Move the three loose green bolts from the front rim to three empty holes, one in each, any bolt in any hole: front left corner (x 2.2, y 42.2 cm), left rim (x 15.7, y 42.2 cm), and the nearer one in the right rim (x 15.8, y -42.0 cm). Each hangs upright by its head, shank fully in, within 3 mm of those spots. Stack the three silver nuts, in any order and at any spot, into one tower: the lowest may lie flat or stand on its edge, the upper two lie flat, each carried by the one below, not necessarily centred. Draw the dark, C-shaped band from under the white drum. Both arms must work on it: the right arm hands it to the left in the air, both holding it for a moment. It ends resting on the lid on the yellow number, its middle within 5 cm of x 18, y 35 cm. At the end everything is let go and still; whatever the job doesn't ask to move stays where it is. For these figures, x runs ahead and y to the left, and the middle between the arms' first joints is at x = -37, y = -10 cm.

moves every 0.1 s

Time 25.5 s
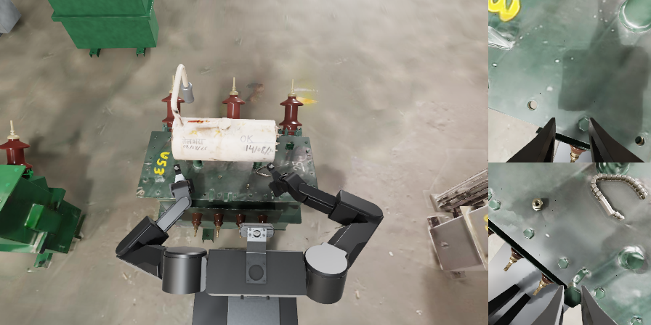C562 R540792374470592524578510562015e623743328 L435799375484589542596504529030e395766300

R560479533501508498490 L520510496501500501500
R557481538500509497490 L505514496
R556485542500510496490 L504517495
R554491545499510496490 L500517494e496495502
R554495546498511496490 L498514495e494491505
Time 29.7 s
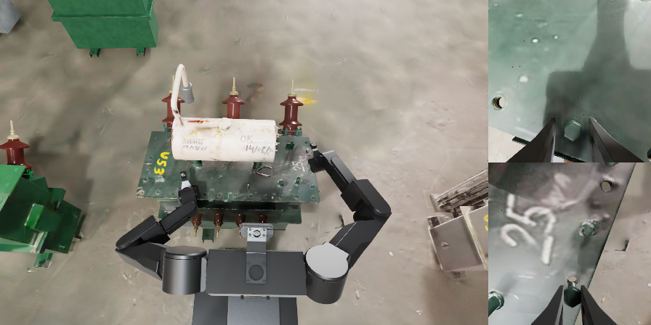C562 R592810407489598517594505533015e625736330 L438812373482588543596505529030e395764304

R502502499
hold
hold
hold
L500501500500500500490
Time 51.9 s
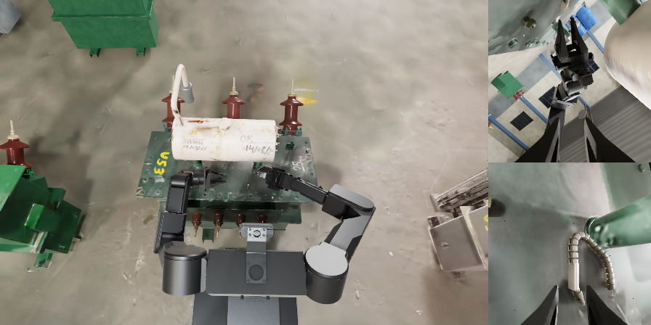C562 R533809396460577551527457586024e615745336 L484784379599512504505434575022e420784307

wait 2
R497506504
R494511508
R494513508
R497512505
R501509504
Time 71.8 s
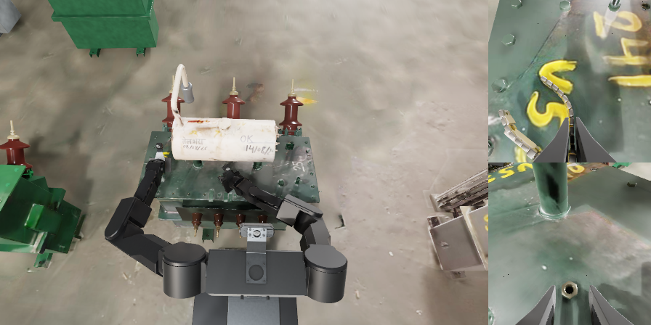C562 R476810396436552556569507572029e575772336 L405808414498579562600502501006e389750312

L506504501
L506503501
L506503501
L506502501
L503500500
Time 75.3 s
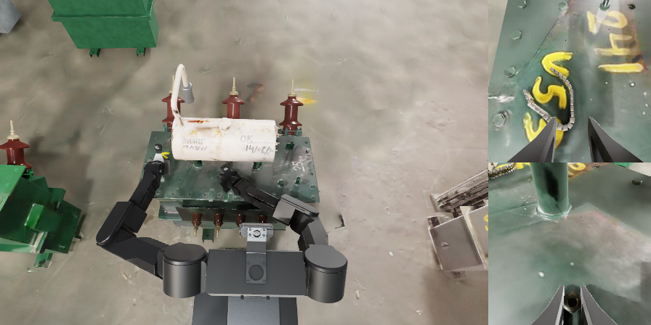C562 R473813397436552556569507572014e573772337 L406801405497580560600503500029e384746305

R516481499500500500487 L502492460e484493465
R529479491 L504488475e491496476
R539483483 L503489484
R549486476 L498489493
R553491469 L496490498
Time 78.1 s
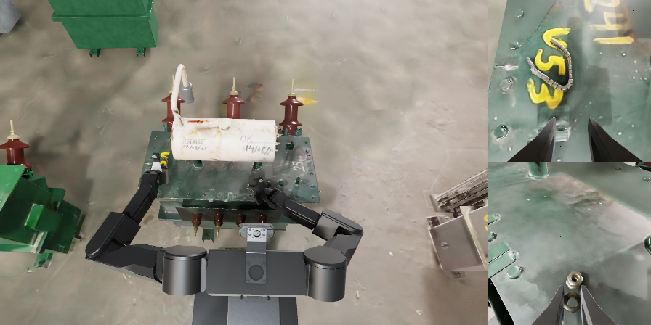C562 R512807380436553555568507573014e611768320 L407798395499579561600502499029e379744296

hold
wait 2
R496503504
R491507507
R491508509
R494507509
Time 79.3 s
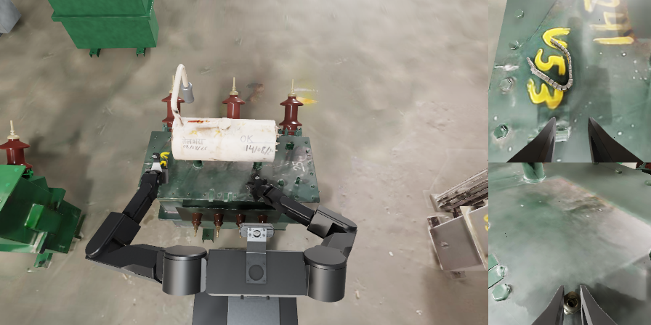C562 R508809385436552556569507572014e607769323 L407798395499579561600502499029e379744296

hold
R500502499
R500502499
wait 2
R500500500500500500520
R500500500500500500520
R500500500500500500517
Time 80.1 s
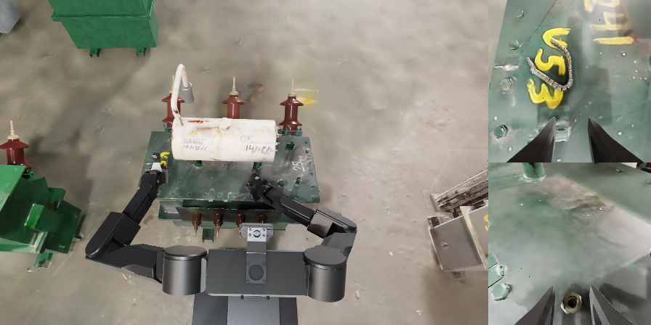C562 R508809385436552556569507572031e606769323 L407798395499579561600502499029e379744296

hold
hold
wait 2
R503492499
R507485498
R510476495
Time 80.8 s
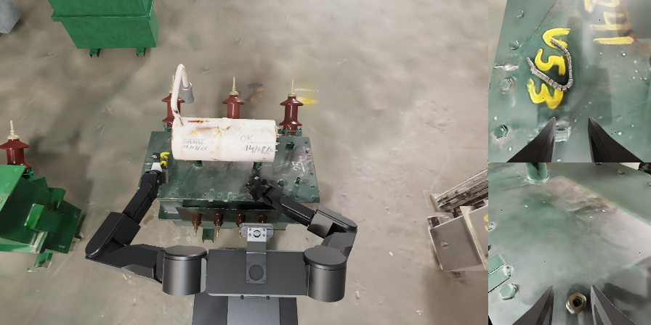C562 R508807383435553555568507573033e607769323 L407798395499579561600502499029e379744296

R515474493
R514480484
R509484476
R504492474
R503501475
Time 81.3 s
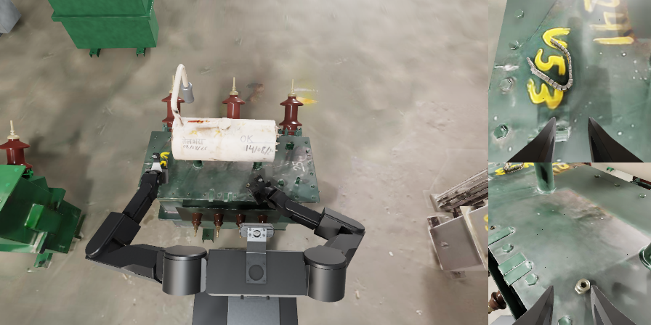C562 R511798377435551557568506573033e613766320 L407798395499579561600502499029e379744296

R505505485
R506504492
R506505495
R506505495
R506505495
R506505495
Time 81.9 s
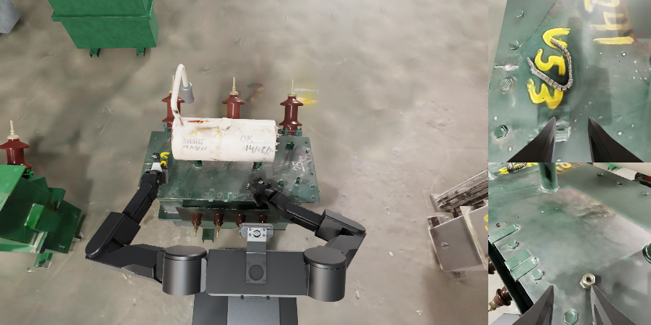C562 R511798375435551556568506573033e613767319 L407798395499579561600502499029e379744296

R504505495
R502502497
hold
hold
hold
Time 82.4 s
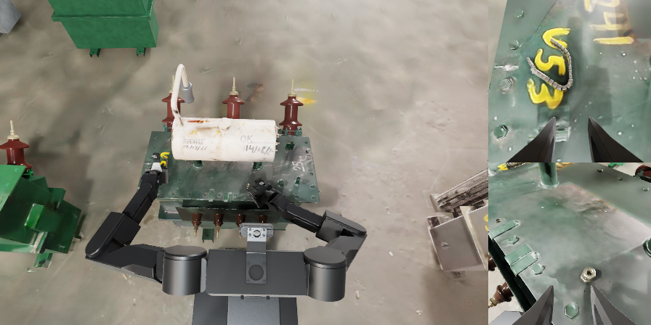C562 R512799374435552556568507573033e614767318 L407798395499579561600502499029e379744296

hold
hold
hold
hold
hold
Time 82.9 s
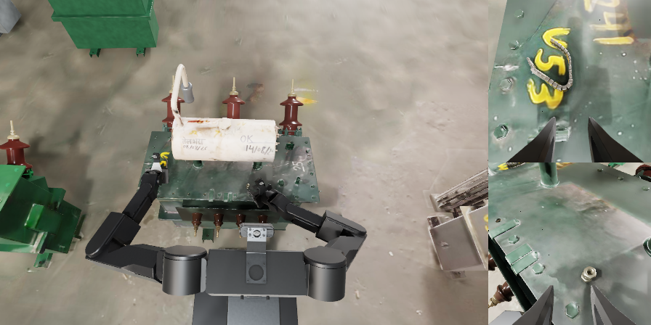C562 R512799374435552556568507573033e614767318 L407798395499579561600502499029e379744296

hold
hold
hold
hold
hold
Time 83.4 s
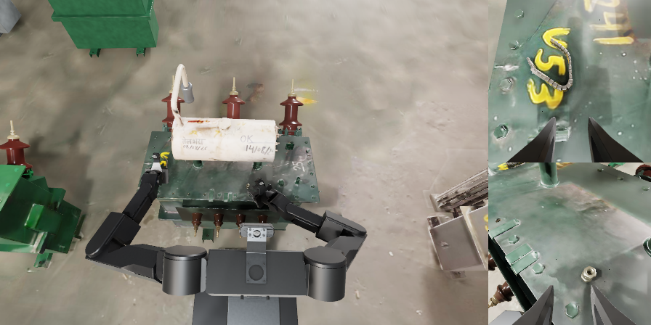C562 R512799374435552556568507573033e614767318 L407798395499579561600502499029e379744296

done
